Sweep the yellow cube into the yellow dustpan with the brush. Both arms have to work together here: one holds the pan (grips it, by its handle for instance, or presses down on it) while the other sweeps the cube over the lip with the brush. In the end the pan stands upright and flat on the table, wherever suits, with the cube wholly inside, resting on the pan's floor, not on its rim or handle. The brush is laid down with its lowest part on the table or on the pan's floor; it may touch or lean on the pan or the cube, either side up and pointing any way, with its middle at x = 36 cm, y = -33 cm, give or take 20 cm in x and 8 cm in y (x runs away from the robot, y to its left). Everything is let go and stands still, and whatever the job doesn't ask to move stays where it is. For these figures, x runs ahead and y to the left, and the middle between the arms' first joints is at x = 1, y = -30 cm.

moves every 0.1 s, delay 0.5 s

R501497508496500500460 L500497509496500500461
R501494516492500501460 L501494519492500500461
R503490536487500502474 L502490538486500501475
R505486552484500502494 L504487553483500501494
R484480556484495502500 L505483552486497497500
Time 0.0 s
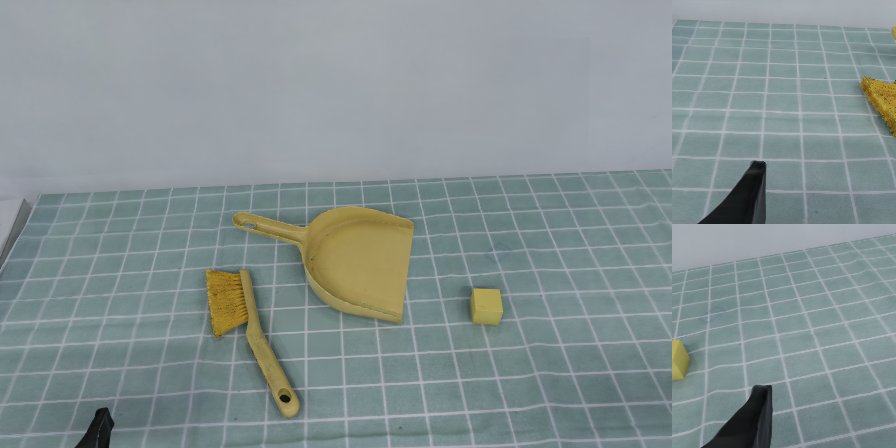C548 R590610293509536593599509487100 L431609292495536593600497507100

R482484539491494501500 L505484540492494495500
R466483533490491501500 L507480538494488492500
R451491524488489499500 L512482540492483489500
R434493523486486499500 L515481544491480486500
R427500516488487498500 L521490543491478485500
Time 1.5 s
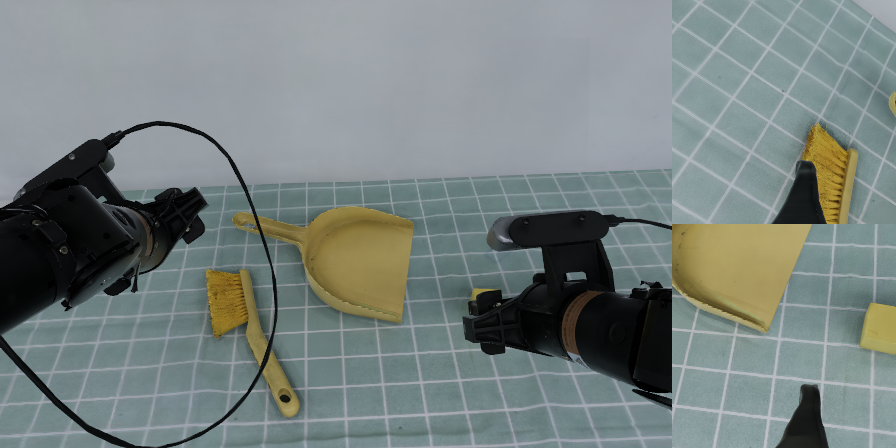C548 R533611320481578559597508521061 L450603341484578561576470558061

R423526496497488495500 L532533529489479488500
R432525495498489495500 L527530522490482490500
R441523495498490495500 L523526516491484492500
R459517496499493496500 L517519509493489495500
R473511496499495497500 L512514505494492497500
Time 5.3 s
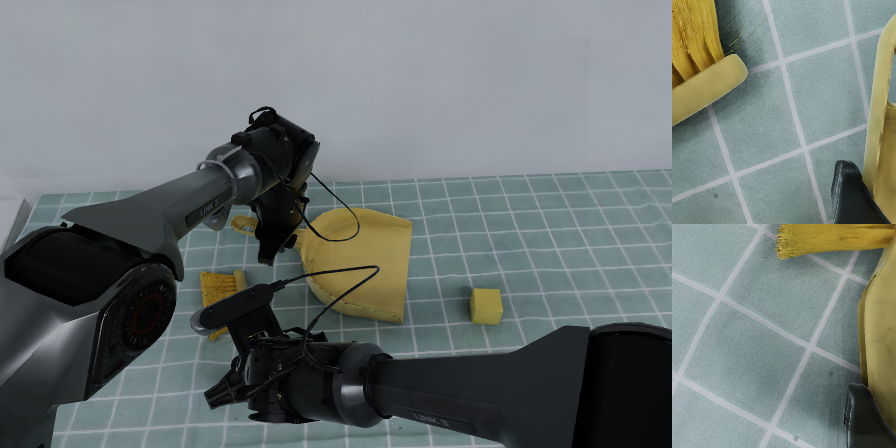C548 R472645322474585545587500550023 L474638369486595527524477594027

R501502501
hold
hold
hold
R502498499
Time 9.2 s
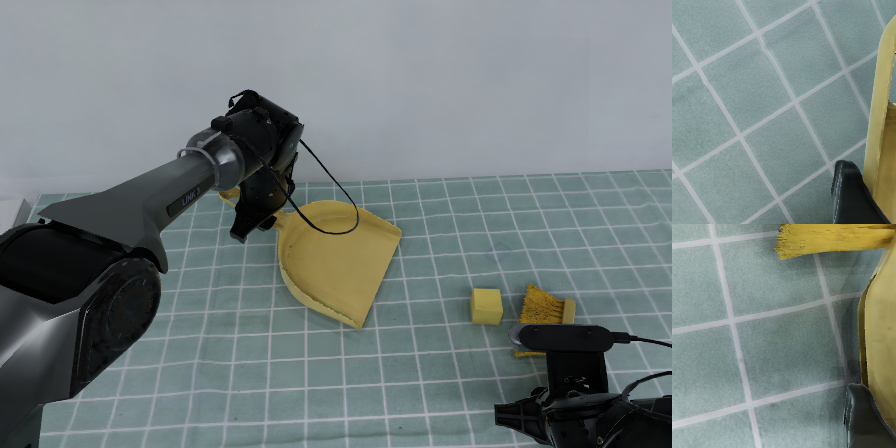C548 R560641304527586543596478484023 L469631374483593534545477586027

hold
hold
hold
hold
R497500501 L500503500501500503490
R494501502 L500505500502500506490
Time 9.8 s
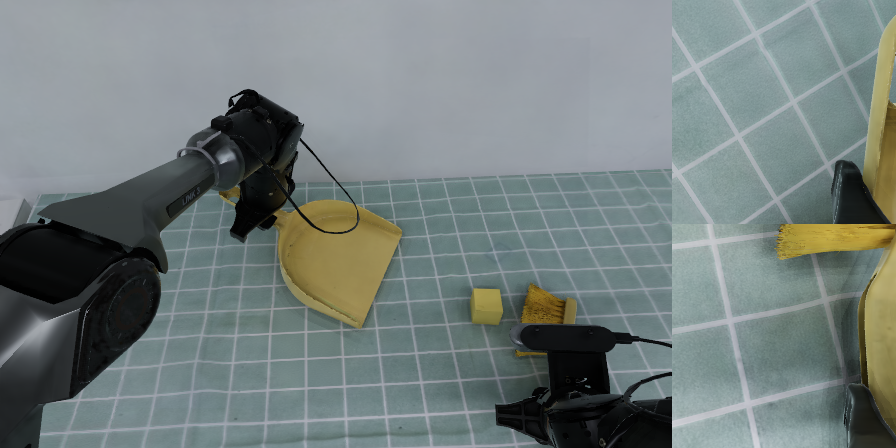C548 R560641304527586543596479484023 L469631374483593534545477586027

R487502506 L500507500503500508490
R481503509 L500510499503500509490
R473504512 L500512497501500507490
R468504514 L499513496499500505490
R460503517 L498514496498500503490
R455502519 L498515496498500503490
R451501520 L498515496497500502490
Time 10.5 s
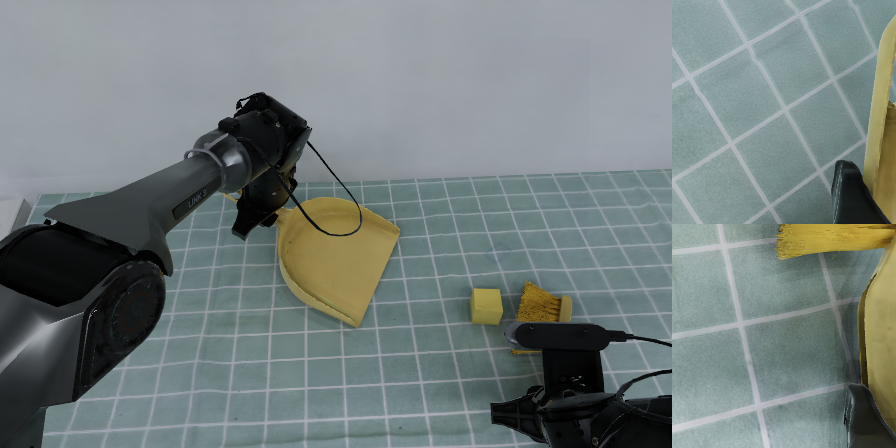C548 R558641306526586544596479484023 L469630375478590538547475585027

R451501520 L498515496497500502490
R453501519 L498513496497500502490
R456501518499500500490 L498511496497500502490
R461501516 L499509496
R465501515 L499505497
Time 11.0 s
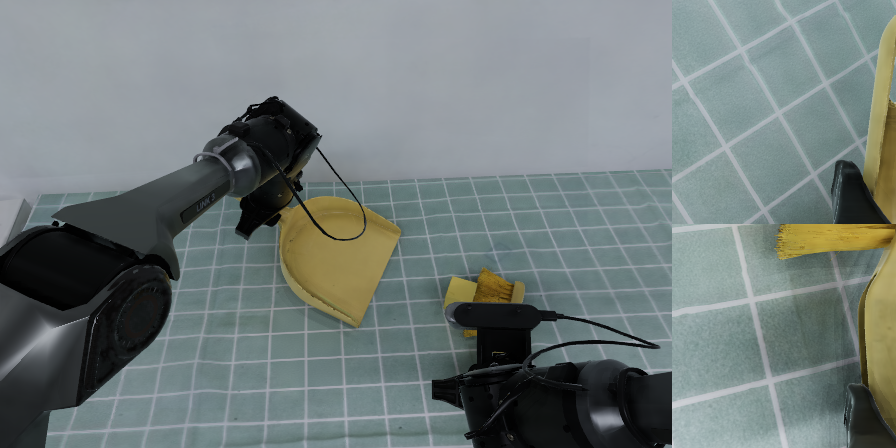C548 R541641313526586544596479483023 L469630375476588540547475585027

R467500514 L499502497
R468499513 L500501498
R470498512
R471497512
R476498510
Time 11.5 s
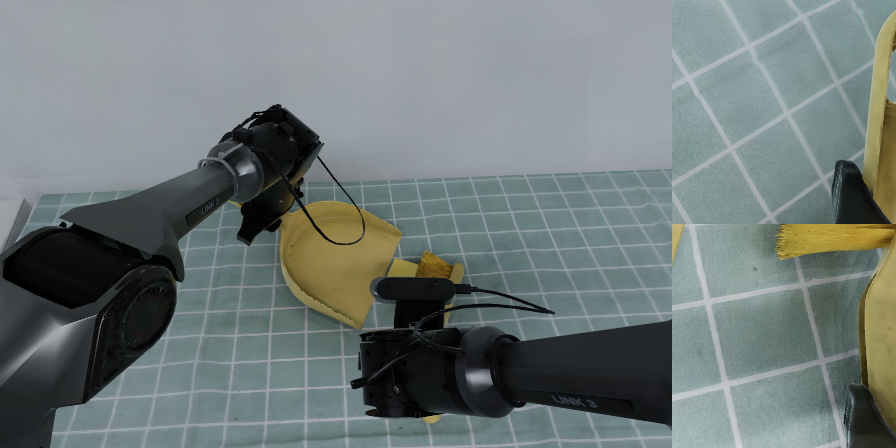C548 R523641321526586544596480482023 L469632375475589539546476586027

R481499508
R492500502
R502501498
R516502492500499501490
R527502488
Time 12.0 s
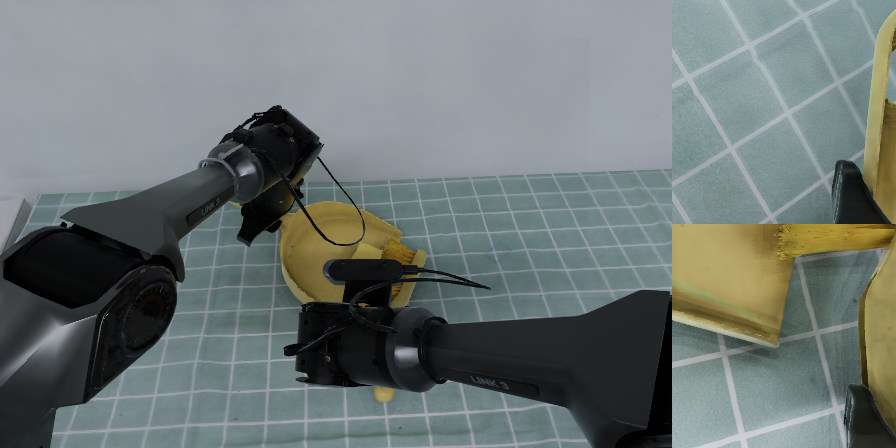C548 R511640326527586544596479482023 L469633375475589539546476585027

R529505488504499508490 L499500500
R527509490507499514490 L499502500
R518513495508499518490 L498505501500500498490
R511515499508500519490 L497508501499500497490
R502511502506499514490 L496511502499500496490
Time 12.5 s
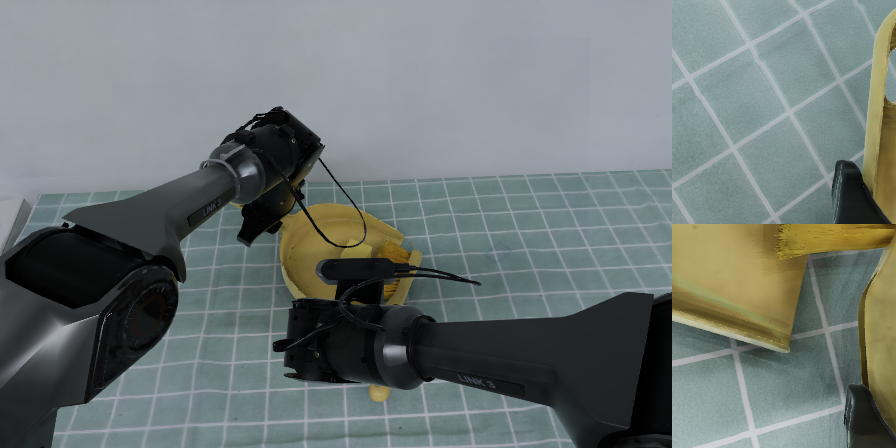C548 R515640323528586542596477483023 L469633374475589538547477585027

R498507503504499509490 L495513502499499496490
R496503504502499505490 L496511502499499496490
R497501503501499503490 L496510502500499497490
R498501502 L496508501
R499501502 L497506501
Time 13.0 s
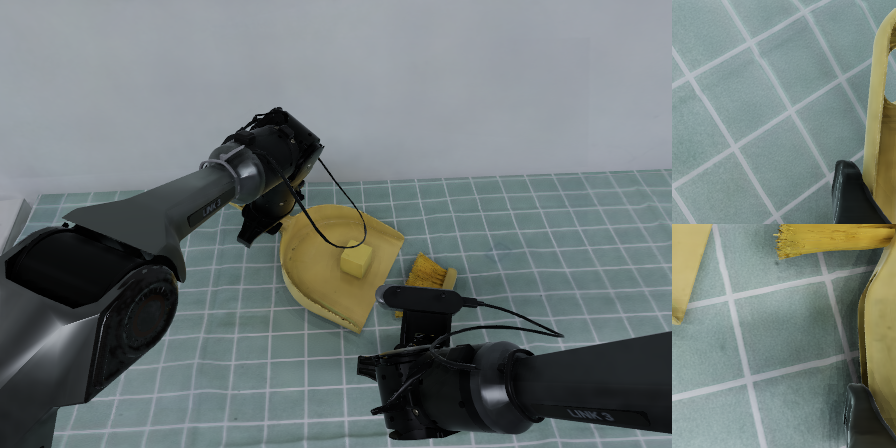C548 R524645319513586550598496481023 L469634374476590537548477585027

R499501502 L497504501
R499501502 L497503501
R499501501 L497503501
L497503501
L497503501
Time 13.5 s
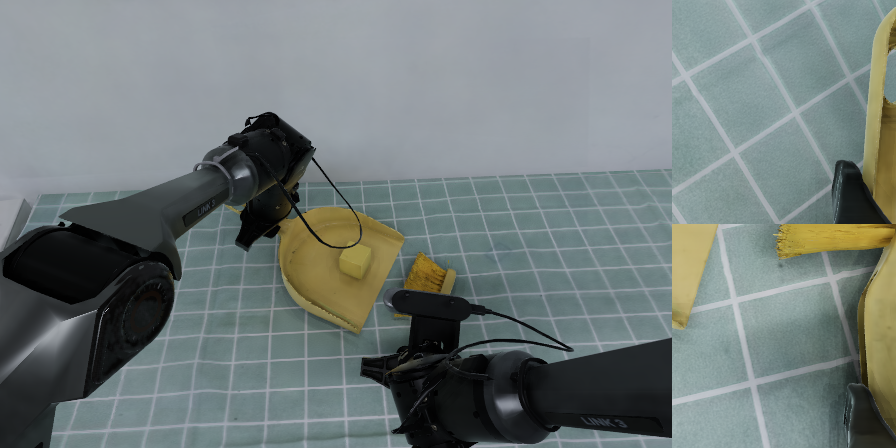C548 R524645320510585552598499482023 L468636375479590537547476585027

L498502500
L498501500
hold
hold
hold
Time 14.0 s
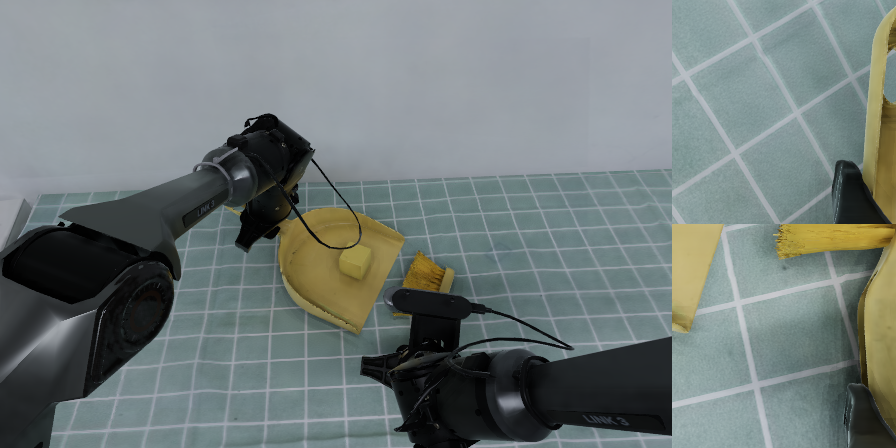C548 R523646320509585552598500482023 L468637375479591537547476585027

hold
R500501500500500500532 L500499500500500500537
R500501500500500500532 L500499500500500500537
R500498499499500500526 L500495500500500500529
R501495498499500500506 L502488502501499499509
R500487496 L503479501
R500479494 L505471501503499498500
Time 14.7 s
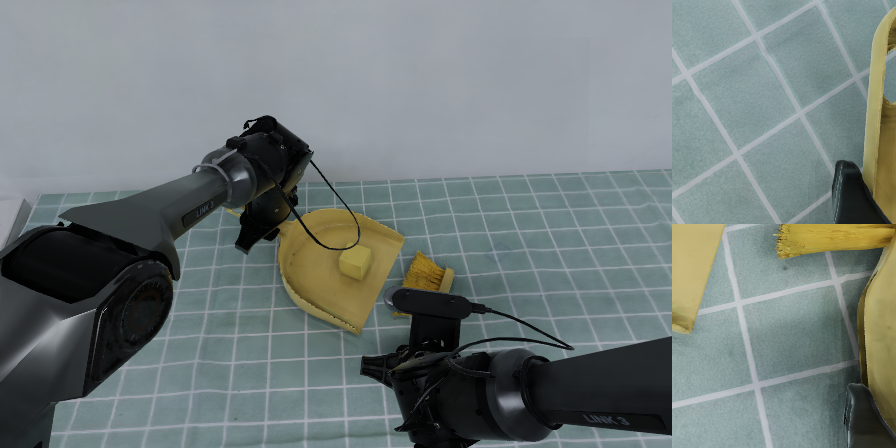C548 R523645320509585552598500482028 L468638375479591537547476585033

R503471489 L506461496504499497500
R506466485 L506453492504499497500
R513464477 L504451481504499497500
R520466470 L501455470503500497500
R526470466 L499461463502500497500
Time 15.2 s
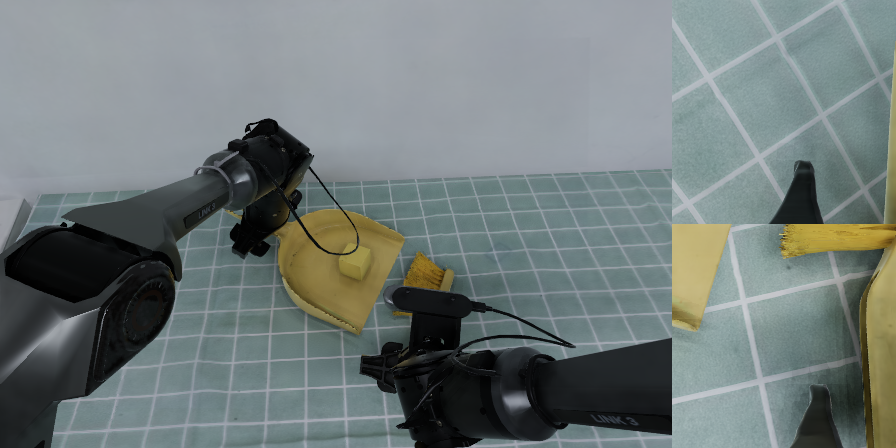C548 R523643320508586551599502483053 L466638372476591533548481586062

R527474466 L497465463502499497500
R522481473 L500472472503499497500
R516486480 L501478480503499497500
R509493488 L504484490503499497500
R505496493 L505488497503499497500
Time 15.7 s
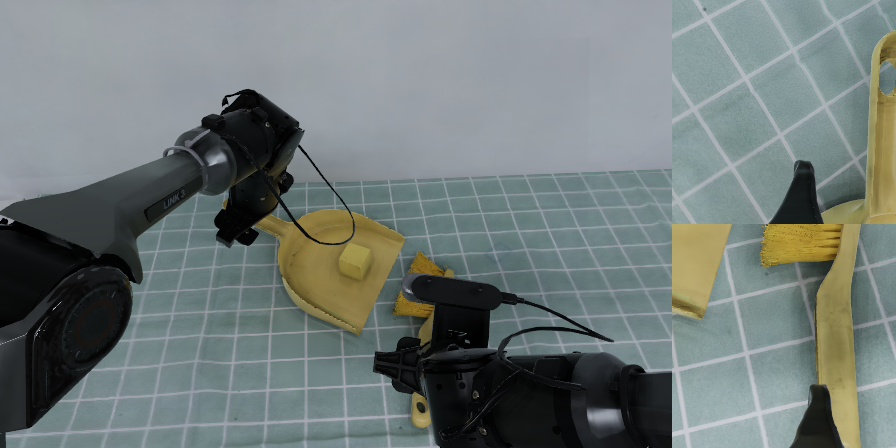C548 R528629311507585552598503482053 L465623364477591534548480585062

R503499496 L506490500503499497500
R502499497 L506490501503499497500
R502499497 L506490501503499497500
R501499497 L506490501503499497500
R501499498 L505491501503499498500
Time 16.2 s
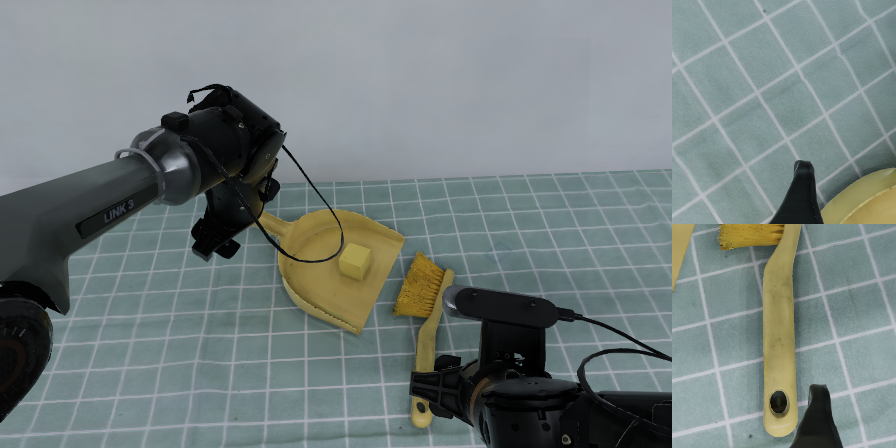C548 R534623305507585552598502482053 L463617355477591534548480585062

L504494501
L503497501
L501498502
L500499502
hold
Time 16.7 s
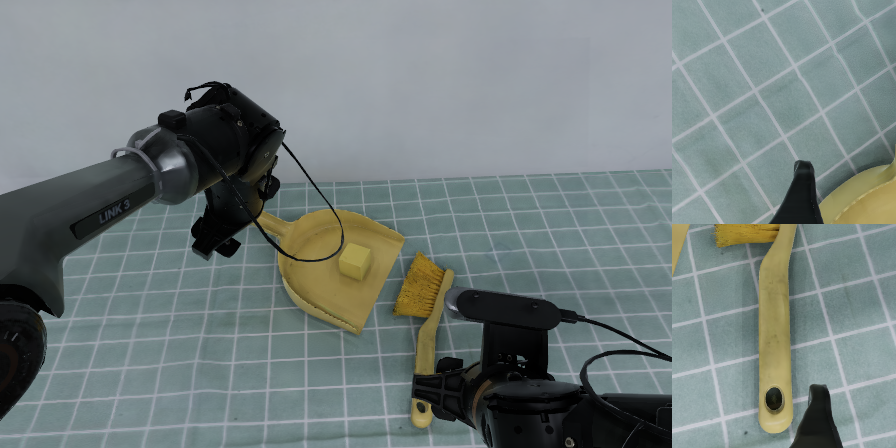C548 R534623304508585552598501482053 L464616355478591535547478585062

hold
hold
hold
hold
hold
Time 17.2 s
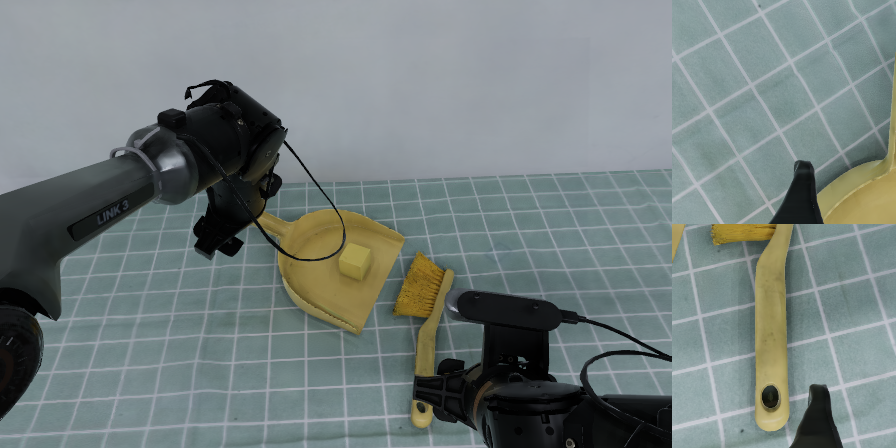C548 R534623304509585551598501482054 L464615355478591536547478585062

hold
hold
hold
hold
hold
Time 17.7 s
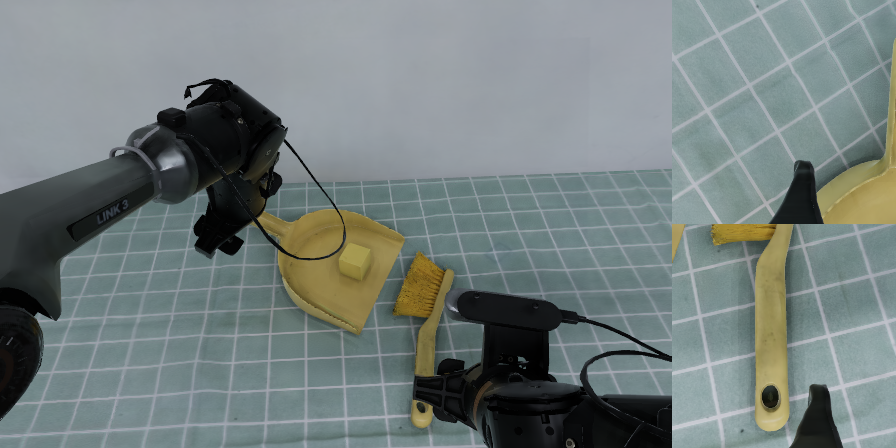C548 R534623304509585551598501482054 L464615355479591536547477585062

hold
hold
hold
hold
hold
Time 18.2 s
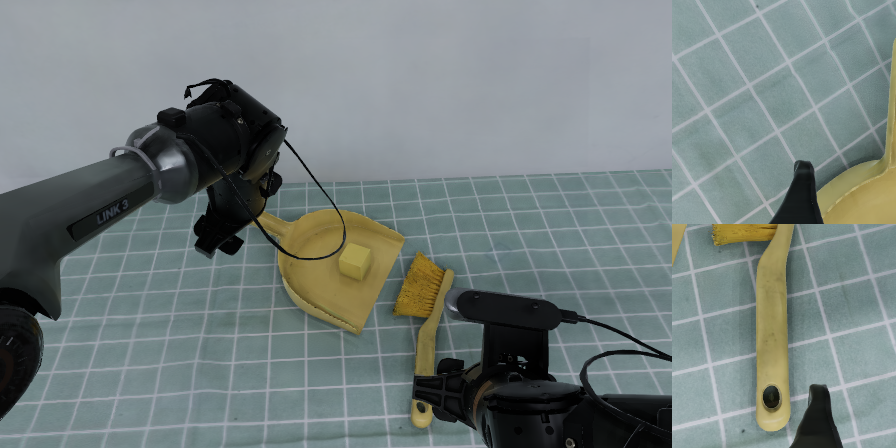C548 R534623304509585551598501482054 L464615355479591536547477585062

done
